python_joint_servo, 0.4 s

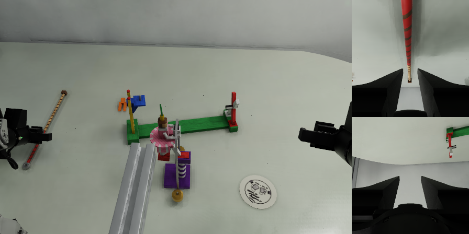R joints -8 42 45 -38 0 0, 260 -327 267, 80 -12 -58, 15 99 0, 40. L joints 30 106 42 17 20 22, 383 434 35, 71 0 -70, 1 100 1, 24. Camera -122 -37 708, 66 5 -75, 8 -100 0
right.servo_j([-0.142, 0.739, 0.785, -0.663, -0.003, 0.006])
right.gripper.move(0.040)
left.servo_j([0.517, 1.852, 0.725, 0.288, 0.357, 0.387])
left.gripper.move(0.024)

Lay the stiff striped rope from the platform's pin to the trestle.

right.servo_j([-0.142, 0.739, 0.785, -0.662, -0.003, 0.005])
right.gripper.move(0.041)
left.servo_j([0.517, 1.902, 0.710, 0.341, 0.357, 0.386])
